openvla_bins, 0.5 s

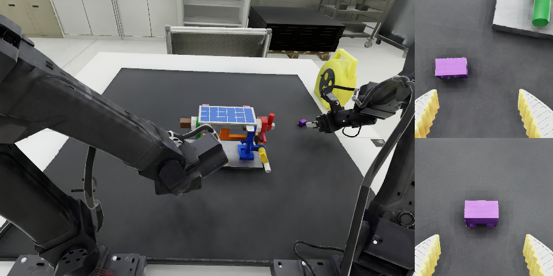R 400 -60 823, -45 5 89, 83 -34 43, 55. L -76 101 576, -11 17 98, 99 -11 13, 54. Camera 522, 4 -76 -65

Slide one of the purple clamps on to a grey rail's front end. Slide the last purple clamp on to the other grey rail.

128 128 128 128 128 128 158 124 133 133 129 129 126 156
